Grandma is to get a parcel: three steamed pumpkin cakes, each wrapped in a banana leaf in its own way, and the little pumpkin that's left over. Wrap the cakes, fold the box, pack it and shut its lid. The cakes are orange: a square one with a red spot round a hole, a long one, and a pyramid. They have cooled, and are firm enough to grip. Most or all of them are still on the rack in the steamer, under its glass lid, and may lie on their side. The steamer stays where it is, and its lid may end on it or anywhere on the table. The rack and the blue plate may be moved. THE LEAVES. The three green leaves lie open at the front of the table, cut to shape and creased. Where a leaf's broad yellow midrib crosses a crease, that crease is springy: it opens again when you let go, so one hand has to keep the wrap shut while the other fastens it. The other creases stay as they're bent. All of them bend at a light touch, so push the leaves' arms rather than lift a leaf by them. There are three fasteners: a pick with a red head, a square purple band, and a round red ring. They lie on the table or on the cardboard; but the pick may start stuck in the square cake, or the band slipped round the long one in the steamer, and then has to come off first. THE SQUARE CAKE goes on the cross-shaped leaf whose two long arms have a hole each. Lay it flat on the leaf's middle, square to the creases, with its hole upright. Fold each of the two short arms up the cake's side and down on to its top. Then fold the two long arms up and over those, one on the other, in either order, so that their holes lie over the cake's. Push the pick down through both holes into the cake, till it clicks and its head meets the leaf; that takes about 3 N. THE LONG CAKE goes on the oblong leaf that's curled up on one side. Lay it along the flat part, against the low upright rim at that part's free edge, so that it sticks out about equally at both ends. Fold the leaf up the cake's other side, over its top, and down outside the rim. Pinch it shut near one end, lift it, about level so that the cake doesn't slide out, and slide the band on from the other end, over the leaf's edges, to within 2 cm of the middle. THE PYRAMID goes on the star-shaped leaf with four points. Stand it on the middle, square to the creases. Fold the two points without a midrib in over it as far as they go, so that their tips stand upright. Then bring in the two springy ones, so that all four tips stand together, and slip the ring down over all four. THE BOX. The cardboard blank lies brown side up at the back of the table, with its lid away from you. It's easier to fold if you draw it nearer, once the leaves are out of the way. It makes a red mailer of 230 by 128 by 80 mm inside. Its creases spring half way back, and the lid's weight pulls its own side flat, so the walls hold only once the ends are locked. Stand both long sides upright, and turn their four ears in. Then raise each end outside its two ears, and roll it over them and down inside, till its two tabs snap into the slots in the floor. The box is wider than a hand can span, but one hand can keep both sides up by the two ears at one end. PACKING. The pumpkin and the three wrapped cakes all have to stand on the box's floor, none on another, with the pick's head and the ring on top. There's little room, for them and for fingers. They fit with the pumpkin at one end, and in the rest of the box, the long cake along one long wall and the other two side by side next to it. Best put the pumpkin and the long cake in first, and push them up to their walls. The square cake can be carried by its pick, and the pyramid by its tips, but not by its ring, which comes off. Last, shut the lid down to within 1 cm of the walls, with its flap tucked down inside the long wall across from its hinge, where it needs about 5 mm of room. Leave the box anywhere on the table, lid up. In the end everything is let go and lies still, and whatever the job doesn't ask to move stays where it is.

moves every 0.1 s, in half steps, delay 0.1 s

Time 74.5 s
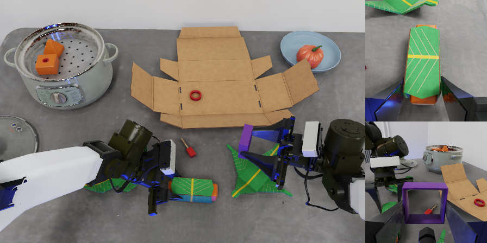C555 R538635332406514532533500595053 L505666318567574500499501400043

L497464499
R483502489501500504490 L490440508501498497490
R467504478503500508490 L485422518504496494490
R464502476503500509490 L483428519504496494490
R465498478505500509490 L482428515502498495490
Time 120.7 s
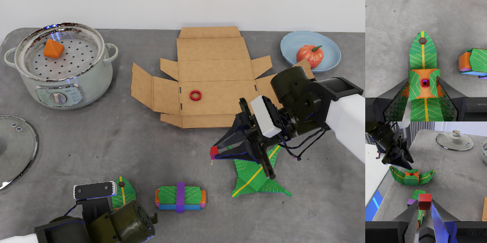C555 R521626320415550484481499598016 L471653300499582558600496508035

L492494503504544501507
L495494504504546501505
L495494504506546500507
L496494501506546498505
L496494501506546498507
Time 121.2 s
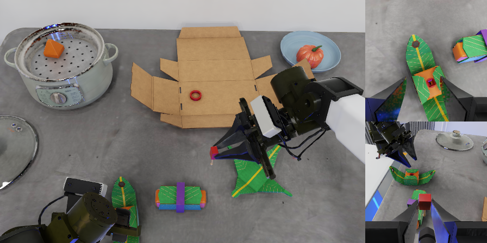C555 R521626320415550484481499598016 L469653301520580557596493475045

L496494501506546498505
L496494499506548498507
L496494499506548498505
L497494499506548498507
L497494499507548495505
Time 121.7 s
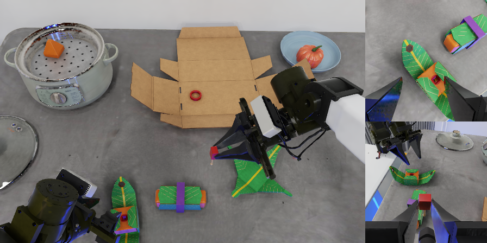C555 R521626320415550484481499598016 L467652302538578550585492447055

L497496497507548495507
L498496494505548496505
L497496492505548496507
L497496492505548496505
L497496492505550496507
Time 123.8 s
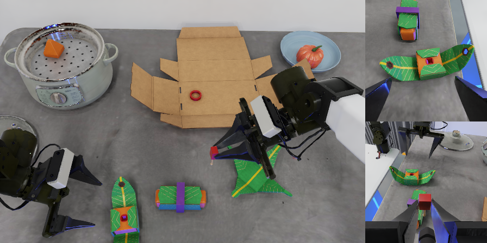C555 R521626320415550484481499598016 L461652303571570498501496400083

L505494490
L505494490
L505494490
L505494490
L505494490
L504494494
L501496497
hold
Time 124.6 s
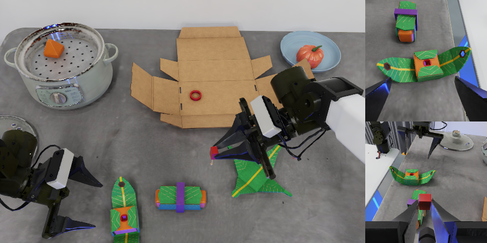C555 R521626320415550484481499598016 L462651302572569497501494400083

hold
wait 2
L495522510499506498500
L489546523497510497500
L485560529494512496500
L483560531496512495500
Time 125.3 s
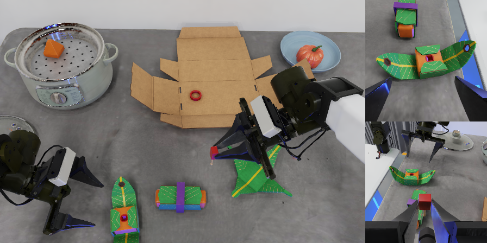C555 R521626320415550484481499598016 L461656304573568492498490401083

L499548528499516496500
L514538523501520496500
L531526515501524497500
L539518510501526497500
L533512486502520499505
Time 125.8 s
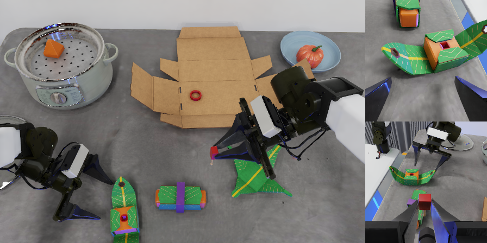C555 R521626320415550484481499598016 L463666310573565480483489402083

L521510463500516500505
L510506456509510501500
L508502461519508500500
L505500473530500500500
L504498480536494500500
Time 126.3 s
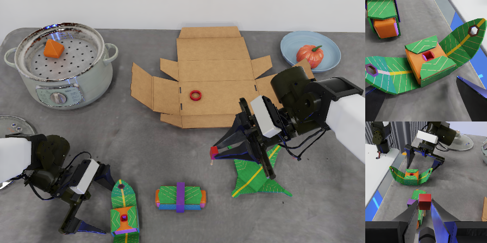C555 R521626320415550484481499598016 L467667302572566478473497404088

L505498483538488499500
L504500482537486498500
L506504481525482498500
L509506482514480497500
L510504492503474497500
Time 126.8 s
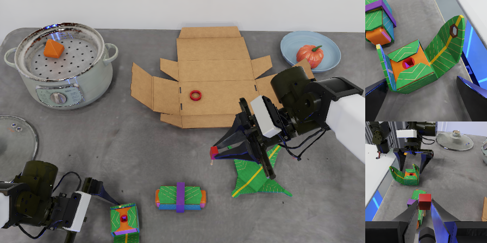C555 R521626320415550484481499598016 L468667295573568503482523404088

L509502501499470496500
L509502507495468498500
L507504508496466499500
L503502508498476501500
L499500509498488501500
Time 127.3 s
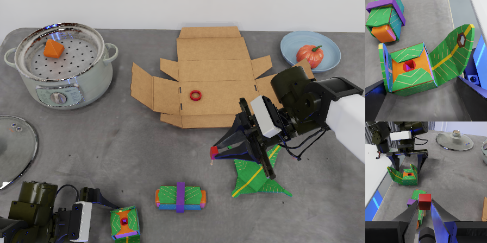C555 R521626320415550484481499598016 L471668294573566517503522403088

L498490513485490499489
L500480517471488497489
L498478518468484494476
L499480515470482493482
L499488509482488496490
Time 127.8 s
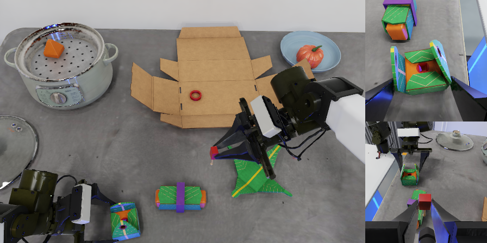C555 R521626320415550484481499598016 L470664297573567514513506401066

L499494504493494498500
hold
hold
hold
hold
L503494501487500498500
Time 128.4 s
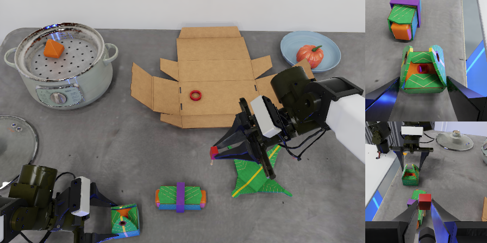C555 R521626320415550484481499598016 L470663298573567513517500401060

L504490501473504497500
L506488498466506493504
L504488494463506492500
L502488493464504494505
L501490496464502494500
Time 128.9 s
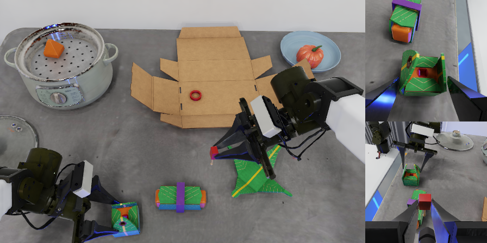C555 R521626320415550484481499598016 L471661299576565496515477404063

L500496500475504496496
L499502504486504496495
L499506503509504501487
L498508501527504503489
L499510503536502506489
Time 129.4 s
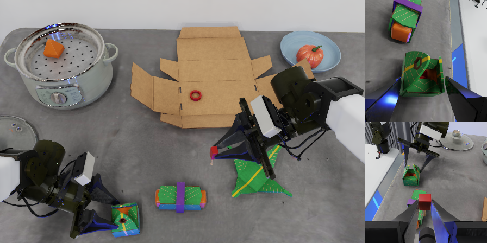C555 R521626320415550484481499598016 L471661299577563489513467406054

L499512503539502508494
L499510503523502507494
L497508503510502505500
L497506503
L498506501
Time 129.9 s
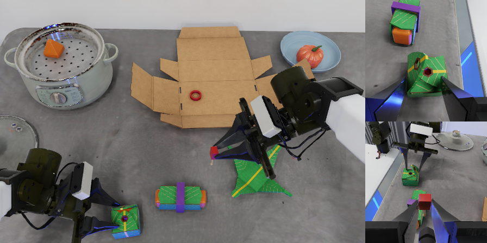C555 R521626320415550484481499598016 L471661300576565500512486402044

L498506501
L498506501
L496504501517500507500
L496500501532500508500
L497500503540498511500
L498498505542498511500
L496498506542498511500
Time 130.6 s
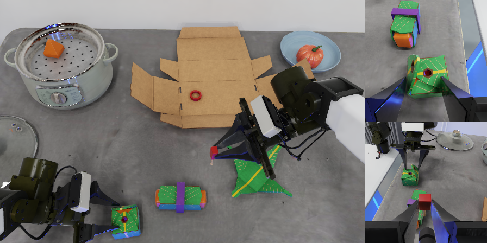C555 R521626320415550484481499598016 L471660299574566513511507401043

L494498506544498510500
L496498506544496512500
L494498506543496513500
L494502502534498512500
L494508496527500510500
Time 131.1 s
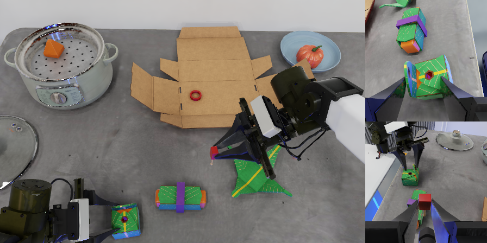C555 R521626320415550484481499598016 L472658299571560536510543410043

L494512496500502506488
L494516496473502503488
R474506486 L496516495464500500489
R448510472 L496512495468500499494
R432512469 L496512495470502500500
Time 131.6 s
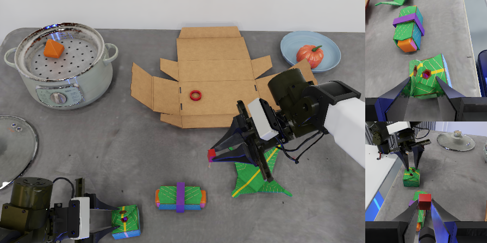C555 R518627317415549483480499598016 L472659298572563529509533406029

R432512475 L496510495470502500500
R433512477 L498510494470502500500
R432512475 L498510494470502500500
R432510475 L497508492481500500500
R432510475501506502490 L495508493492500503500
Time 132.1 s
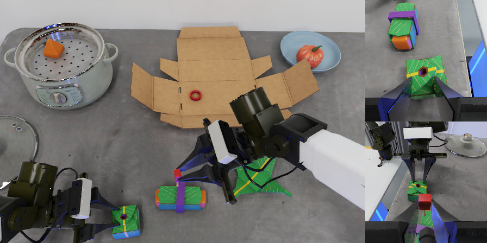C555 R502630309415550482479500598016 L472660299574566513508511401027

R433510477501506502490 L495508493
R431512478501506502490 L496508495497502503495
R431514478500506500490 L496508495495502504495
R435518478499506498490 L496506495495504504500
R458512489 L494508496495502504500
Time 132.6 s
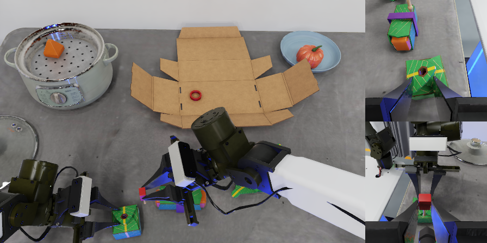C555 R486633300415550483480500598016 L472660298575566511507510401024

R468520499 L495510493
R469526502 L495510493
R470532500 L496510495
R482520502 L496510495
R485516505 L496510495
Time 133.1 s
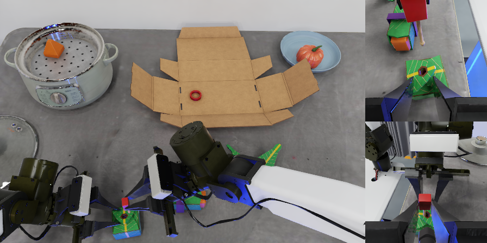C555 R479638298415550483481500598016 L472659298575565511506509401023

R485518505 L494508496
R486520503 L494508496
R488518502 L496510495
R489516504 L496510495
R489518504 L496508495
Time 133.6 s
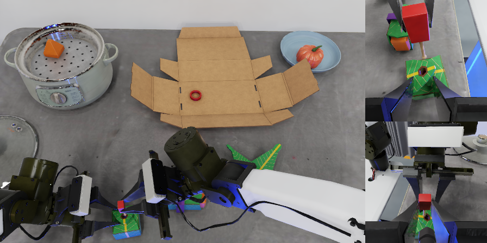C555 R476641298415550484481500598016 L472659299575565510506509401023

R489518504 L496508495
R491514503 L494508496
R495508504 L496508495
R496504506 L496508495
R498504505 L494510496
